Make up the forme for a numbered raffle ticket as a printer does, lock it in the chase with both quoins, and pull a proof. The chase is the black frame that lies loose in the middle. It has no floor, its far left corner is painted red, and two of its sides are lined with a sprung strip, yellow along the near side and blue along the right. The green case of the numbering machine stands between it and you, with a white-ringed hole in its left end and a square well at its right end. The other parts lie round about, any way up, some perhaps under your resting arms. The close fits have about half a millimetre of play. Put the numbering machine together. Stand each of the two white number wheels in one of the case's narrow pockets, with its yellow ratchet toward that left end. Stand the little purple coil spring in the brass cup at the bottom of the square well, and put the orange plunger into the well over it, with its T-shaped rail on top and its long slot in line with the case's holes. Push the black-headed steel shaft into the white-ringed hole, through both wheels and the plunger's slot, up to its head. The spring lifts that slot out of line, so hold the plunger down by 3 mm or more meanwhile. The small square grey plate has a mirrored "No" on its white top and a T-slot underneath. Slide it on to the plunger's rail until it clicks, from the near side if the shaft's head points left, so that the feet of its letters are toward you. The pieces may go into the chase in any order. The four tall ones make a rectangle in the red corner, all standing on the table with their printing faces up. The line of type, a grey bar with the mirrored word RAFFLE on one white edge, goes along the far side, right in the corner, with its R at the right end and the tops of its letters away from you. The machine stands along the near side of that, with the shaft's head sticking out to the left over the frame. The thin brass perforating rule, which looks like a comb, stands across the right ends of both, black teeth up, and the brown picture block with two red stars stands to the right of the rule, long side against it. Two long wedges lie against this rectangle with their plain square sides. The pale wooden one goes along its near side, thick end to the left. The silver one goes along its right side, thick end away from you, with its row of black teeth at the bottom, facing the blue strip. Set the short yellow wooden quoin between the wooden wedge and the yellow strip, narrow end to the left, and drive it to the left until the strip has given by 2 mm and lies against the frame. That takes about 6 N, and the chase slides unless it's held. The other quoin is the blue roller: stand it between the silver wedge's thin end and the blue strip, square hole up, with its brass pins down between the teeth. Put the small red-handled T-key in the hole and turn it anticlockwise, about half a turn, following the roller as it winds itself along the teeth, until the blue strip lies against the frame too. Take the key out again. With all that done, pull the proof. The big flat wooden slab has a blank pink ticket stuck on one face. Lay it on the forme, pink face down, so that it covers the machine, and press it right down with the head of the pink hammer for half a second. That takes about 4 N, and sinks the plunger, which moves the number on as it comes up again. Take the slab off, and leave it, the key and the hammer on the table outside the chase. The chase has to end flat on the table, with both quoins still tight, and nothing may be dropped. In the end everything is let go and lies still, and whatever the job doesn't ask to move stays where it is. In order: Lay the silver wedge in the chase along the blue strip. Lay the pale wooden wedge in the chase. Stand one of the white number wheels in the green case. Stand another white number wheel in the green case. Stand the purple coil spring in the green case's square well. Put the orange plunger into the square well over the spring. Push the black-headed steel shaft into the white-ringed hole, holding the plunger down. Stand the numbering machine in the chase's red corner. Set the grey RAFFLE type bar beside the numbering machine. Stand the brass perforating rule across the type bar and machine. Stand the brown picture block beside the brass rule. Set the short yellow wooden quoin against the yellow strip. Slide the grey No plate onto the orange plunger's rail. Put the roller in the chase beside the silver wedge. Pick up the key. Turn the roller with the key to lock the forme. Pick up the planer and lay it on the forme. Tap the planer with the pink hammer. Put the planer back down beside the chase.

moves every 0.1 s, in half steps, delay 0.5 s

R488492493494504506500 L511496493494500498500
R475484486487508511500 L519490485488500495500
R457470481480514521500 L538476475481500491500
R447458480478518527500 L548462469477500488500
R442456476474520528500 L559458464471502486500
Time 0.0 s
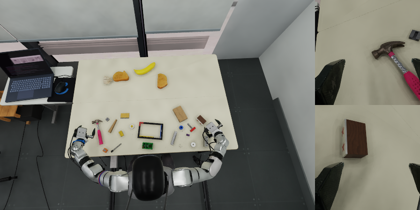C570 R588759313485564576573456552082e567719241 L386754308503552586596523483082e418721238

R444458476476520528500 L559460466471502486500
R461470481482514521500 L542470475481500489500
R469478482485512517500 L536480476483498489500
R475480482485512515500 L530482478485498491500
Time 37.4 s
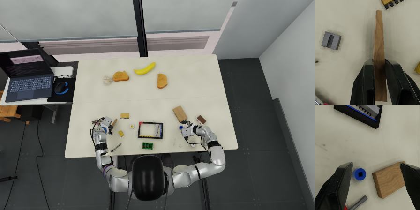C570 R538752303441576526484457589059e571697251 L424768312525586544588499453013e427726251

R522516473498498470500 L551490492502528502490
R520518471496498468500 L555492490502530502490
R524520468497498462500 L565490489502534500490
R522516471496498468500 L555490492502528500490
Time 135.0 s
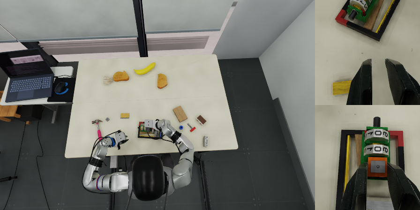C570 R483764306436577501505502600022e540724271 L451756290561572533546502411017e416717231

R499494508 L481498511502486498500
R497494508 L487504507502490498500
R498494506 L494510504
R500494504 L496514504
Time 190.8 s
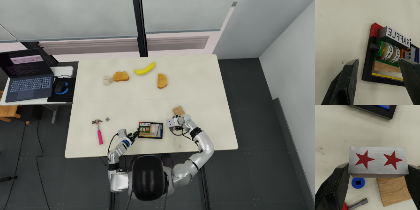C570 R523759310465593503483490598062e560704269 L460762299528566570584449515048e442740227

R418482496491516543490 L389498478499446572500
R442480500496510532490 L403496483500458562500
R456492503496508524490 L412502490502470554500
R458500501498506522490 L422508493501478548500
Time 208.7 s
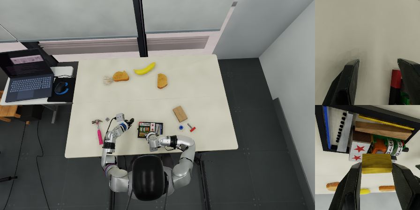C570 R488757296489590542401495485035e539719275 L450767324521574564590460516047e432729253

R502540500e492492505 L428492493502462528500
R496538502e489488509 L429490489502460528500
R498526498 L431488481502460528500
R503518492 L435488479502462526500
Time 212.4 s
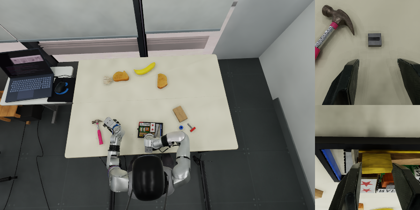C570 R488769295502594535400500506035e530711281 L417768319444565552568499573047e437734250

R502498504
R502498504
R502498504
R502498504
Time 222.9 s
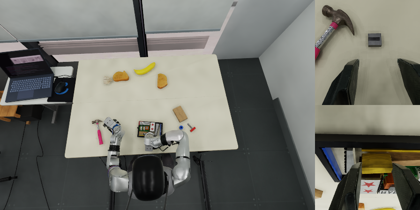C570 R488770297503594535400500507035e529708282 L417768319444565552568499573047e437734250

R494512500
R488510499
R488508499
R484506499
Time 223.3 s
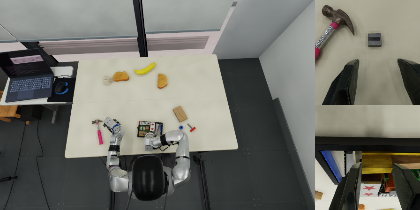C570 R488772297503594535400500508035e528709282 L417768319444565552568499573047e437734250

R500500500500500500490
R500500500
hold
hold
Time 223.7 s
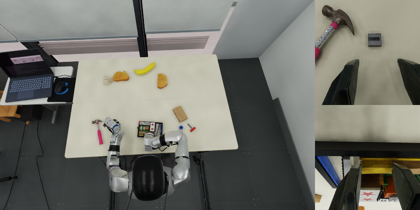C570 R488774297504594535400501508035e527710282 L417768319444565552568499573047e437734250

hold
R498504496
R494508494500500502490
R488508493
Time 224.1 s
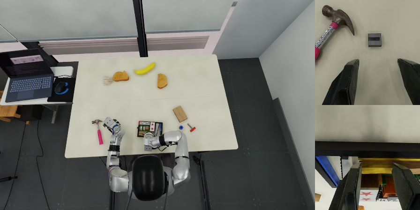C570 R487774297504593535400501508035e527710281 L417768319444565552568499573047e437734250

R482506493
R480506495
R500500500500500500490
R500500500
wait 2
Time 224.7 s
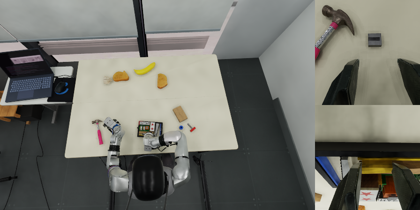C570 R487774297505593536401502510035e526710281 L417768319444565552568499573047e437734250

hold
R492500497
R486500499
R486500499
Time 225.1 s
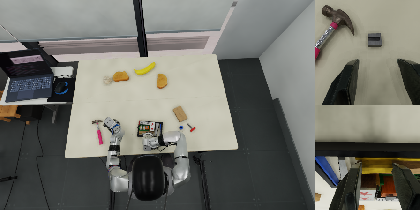C570 R486774297505593536400501510035e525710281 L417768319444565552568499573047e437734250

R482500499500496504490
R476500496500494506490
R476500496500494506490
R474500496500496504490
R476500498
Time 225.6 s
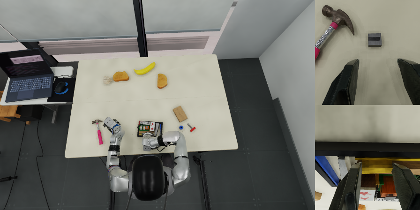C570 R486774297507593536401503511035e524711281 L417768319444565552568499573047e437734250

R478500498
R480500497
R480500499
R480500497
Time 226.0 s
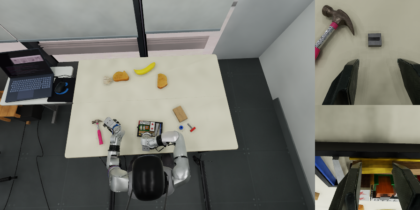C570 R484774298506593536401503510035e523711281 L417768319444565552568499573047e437734250

R484500497
R488500497
R490500497
R490500497
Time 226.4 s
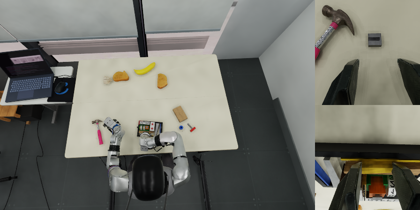C570 R481774297506593536401502510035e521711281 L417768319444565552568499573047e437734250

R490500497
R490500497
R490500497
R490500497
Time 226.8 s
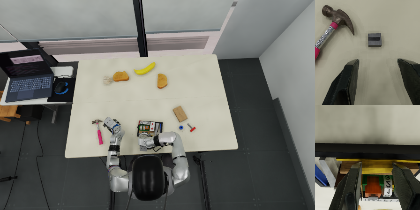C570 R480774297506593536401502510035e519711280 L417768319444565552568499573047e437734250

R490498497500498502490
R490498497500500500490
R488498497
R488498499
R488500499
R488500499
R488500499
R490500497
R490500495
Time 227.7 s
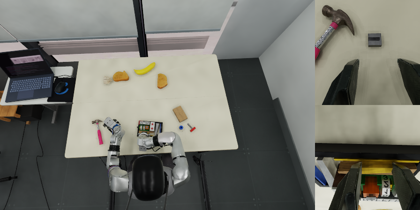C570 R480774297507593536401503510035e518711280 L417768319444565552568499573047e437734250

R490500495
R490500497
R490500497
R490500497
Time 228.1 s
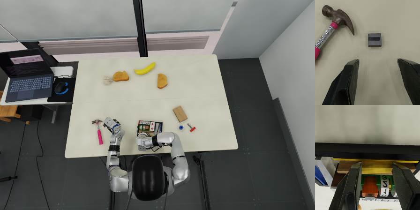C570 R479774298508593536401504511035e517711280 L417768319444565552568499573047e437734250

R490500495
R494500498500498502521
R498502498500500500521
R502496498500500498540
R504490498500500496529
R496490500498500498516
R492494503
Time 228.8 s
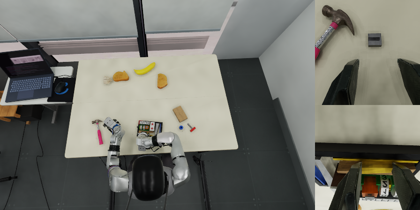C570 R479774298507593536401503511041e517711280 L417768319444565552568499573047e437734250

R487498507496502500500
R486500505
R486500505496500502500
R484500505
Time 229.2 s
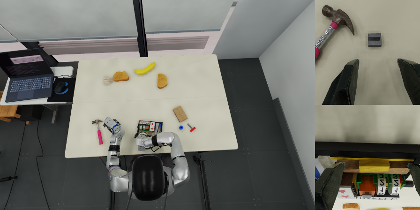C570 R478772298506593537401503510081e517711280 L417768319444565552568499573047e437734250

R486502501
R492504501
R492504499
R488502499
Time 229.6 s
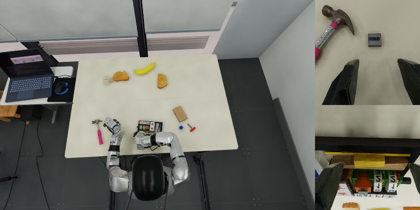C570 R476772299507593536401503511081e515710280 L417768319444565552568499573047e437734250

R486502497
R486502499
R488500499
R490498499
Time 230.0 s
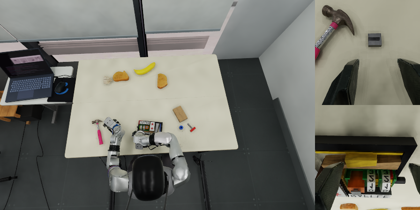C570 R474773300507593536401503512081e513711279 L417768319444565552568499573047e437734250

R490498497
R490498497
R490498497
R490498497
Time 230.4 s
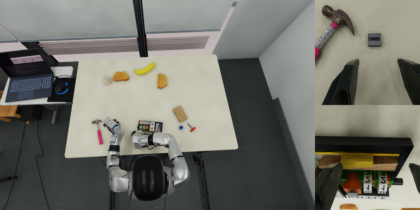C570 R473773300509593535401504513082e511711278 L417768319444565552568499573047e437734250

R492498497
R494498498
R496500498
hold
hold
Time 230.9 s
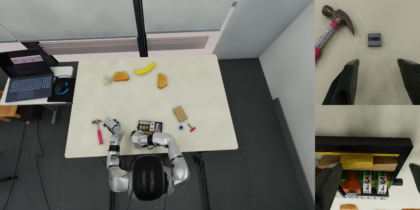C570 R473773300508593535401504512082e511711278 L417768319444565552568499573047e437734250

R500506498
R500510498498502502500
R500514498
R502518496
R510516497
R516512497
R522510496
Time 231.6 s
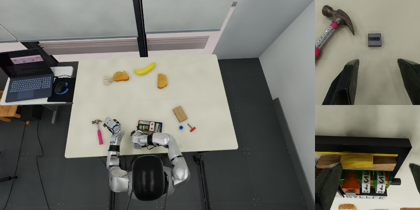C570 R472773300507593535401503512082e511711278 L417768319444565552568499573047e437734250

R530508500
R534506504500504494500
R532506504500504494500
R526506504500504494500
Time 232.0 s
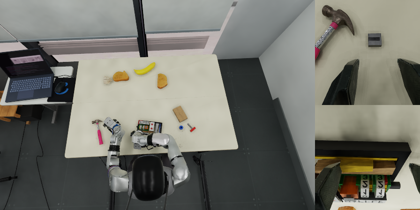C570 R471775300505594534401501512082e511712278 L417768319444565552568499573047e437734250

R522506504500504494500
R520506503502504494500
R518506505502504494494
R516506505500504494494
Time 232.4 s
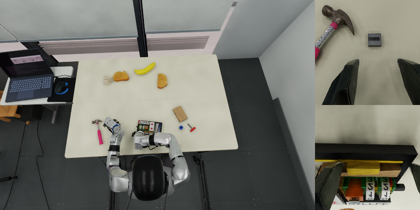C570 R474775299504594534401500511082e513712279 L417768319444565552568499573047e437734250

R512508507500506494489
R508508505500504494489
R512508505498504494489
R514508503498504494489
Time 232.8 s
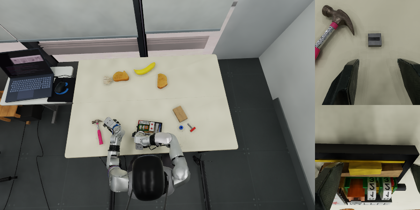C570 R473775299503594534401499511080e514712279 L417768319444565552568499573047e437734250

R516508503498504494489
R518508503500506494489
R520508503500506494489
R520508503500506494489
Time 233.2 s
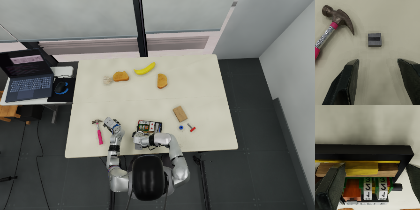C570 R472775299503594534401499510069e513712278 L417768319444565552568499573047e437734250

R520506503499504492489
R520506503498504494489
R518506503498504494494
R518506503500504494494
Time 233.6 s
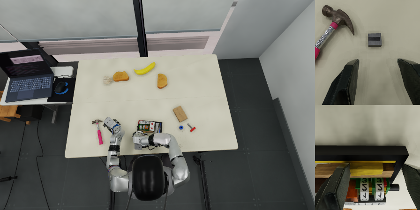C570 R472775299502594534401498510058e512712278 L417768319444565552568499573047e437734250

R520504503500504494494
R520504503500504494504
R522502502498504494500
R520500501498504494500
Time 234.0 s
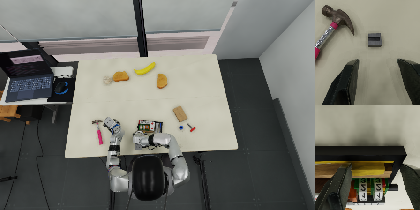C570 R472775300502594535401499510057e512712278 L417768319444565552568499573047e437734250

R518500501498504494500
R514500503500504494500
R514500503500504496500
R514500503
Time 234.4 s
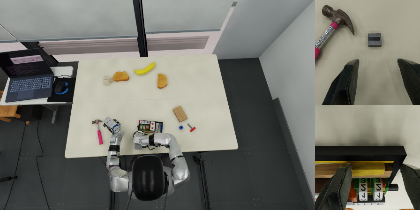C570 R472775300502594534401499510057e513712278 L417768319444565552568499573047e437734250

R512500503
R508500503
R506500502
R504500500
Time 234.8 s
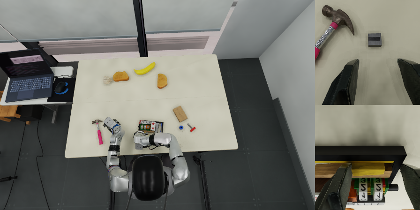C570 R473775300503594534401499511057e513712279 L417768319444565552568499573047e437734250

hold
hold
hold
hold
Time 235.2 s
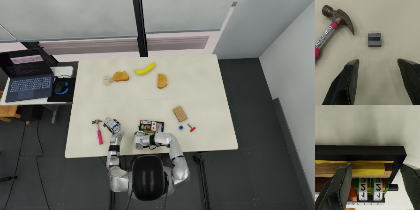C570 R474775300505594534401501512057e514712279 L417768319444565552568499573047e437734250

R500500500500500500514 L491510507
R500500500500500500510 L481518515
R496488502500498502505 L472526522
R490476499 L466530522
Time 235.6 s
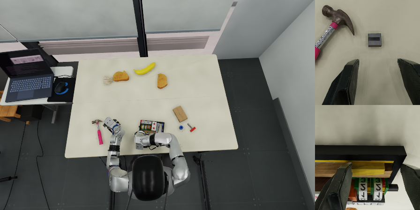C570 R475775300505594534401501512057e514712279 L417768319444565552568499573047e437734250

R496464502 L473524516
R496460500 L481520507
R490464495 L490512505
R484468493500496506500 L494508506
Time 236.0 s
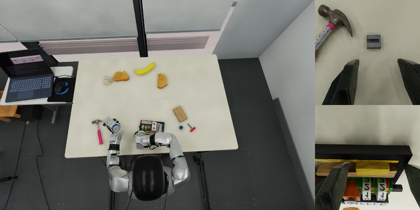C570 R476775300508594534401503513067e515711279 L415770321445565553568498573047e437733252

R484478495500496506500 L498504504
R486480497500496506500 L498504504
R488482497500496506500 L500504506
R490478497502496506500 L497504508
